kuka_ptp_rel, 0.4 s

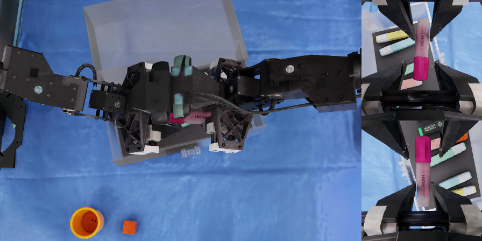R joints -2 8 19 1 42 0, -3 -24 138, -1 40 -92, 100 -1 -1, 24. L joints -2 -4 38 15 12 -16, -1 35 140, 5 -67 -74, -100 -2 -4, 47. Camera -166 1 782, 23 3 -97, 1 -100 -3

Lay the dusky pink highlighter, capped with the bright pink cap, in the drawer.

R: PTP_REL {A1 0.23, A2 -4.53, A3 7.67, A4 -0.62, A5 -8.10, A6 1.09}
R: GRIP(0.0)
L: PTP_REL {A1 0.16, A2 -4.94, A3 3.97, A4 -2.16, A5 0.56, A6 2.09}
L: GRIP(48.5)
